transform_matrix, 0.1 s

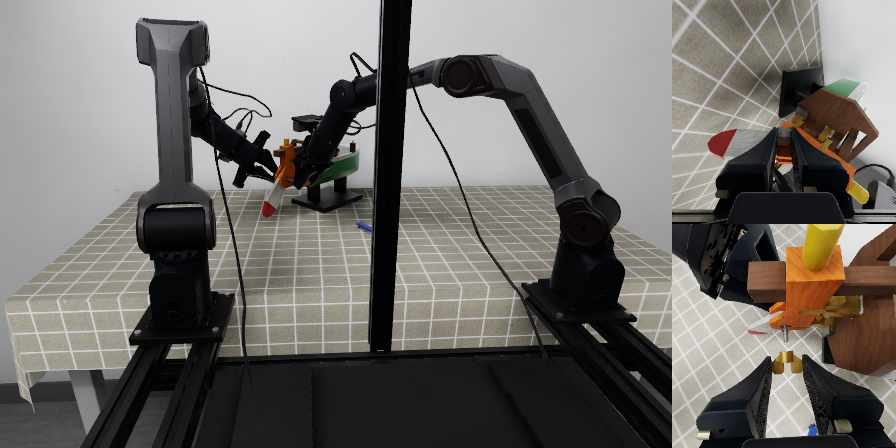R 383 122 106, 29 43 -86, 80 -60 -3, 36. L 430 190 102, 30 -69 -66, 56 -44 70, 15. Camera -560 126 375, 92 -8 -37, -8 -100 0
right matrix: 0.526 0.800 0.290 0.383 0.677 -0.600 0.427 0.122 0.515 -0.029 -0.857 0.106; gripper: 0.036
left matrix: 0.771 0.563 0.298 0.430 0.583 -0.435 -0.686 0.190 -0.256 0.703 -0.664 0.102; gripper: 0.015

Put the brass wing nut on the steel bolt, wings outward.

right matrix: 0.532 0.796 0.290 0.383 0.673 -0.605 0.426 0.122 0.515 -0.031 -0.857 0.106; gripper: 0.000
left gripper: 0.000
